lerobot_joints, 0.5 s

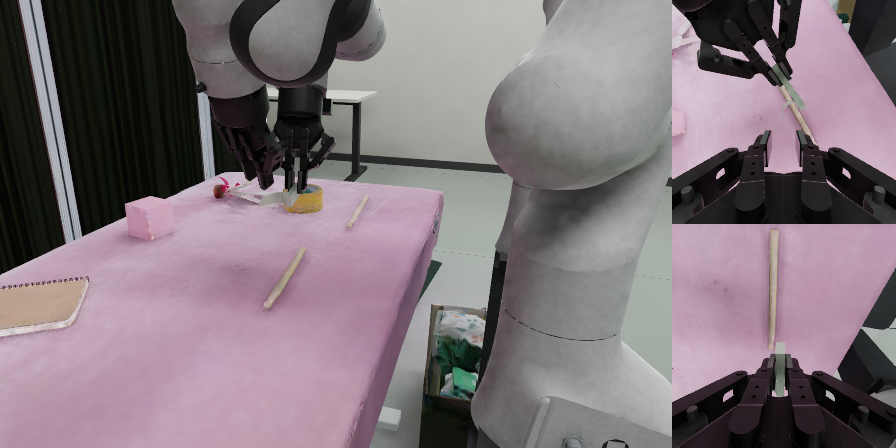R joints 21 -4 6 -144 32 141 33, 399 7 182, -7 34 -94, -97 -23 -1, 9. L joints -25 -17 15 -153 -36 142 85, 415 107 221, 9 -46 -88, -91 32 -26, 26. Camera 65 721 399, 32 -88 -35, -94 -35 1
{"right_j1.pos": 21.2, "right_j2.pos": -3.9, "right_j3.pos": 5.7, "right_j4.pos": -144.1, "right_j5.pos": 32.4, "right_j6.pos": 140.8, "right_j7.pos": 33.4, "right_grip.pos": 10, "left_j1.pos": -25.0, "left_j2.pos": -17.1, "left_j3.pos": 14.8, "left_j4.pos": -153.4, "left_j5.pos": -36.4, "left_j6.pos": 141.8, "left_j7.pos": 85.2, "left_grip.pos": 31}

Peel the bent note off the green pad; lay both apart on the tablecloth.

{"right_j1.pos": 21.2, "right_j2.pos": -3.9, "right_j3.pos": 5.7, "right_j4.pos": -144.1, "right_j5.pos": 32.4, "right_j6.pos": 140.8, "right_j7.pos": 33.4, "right_grip.pos": 0, "left_j1.pos": -27.9, "left_j2.pos": -12.3, "left_j3.pos": 14.7, "left_j4.pos": -152.6, "left_j5.pos": -41.7, "left_j6.pos": 145.5, "left_j7.pos": 88.3, "left_grip.pos": 31}
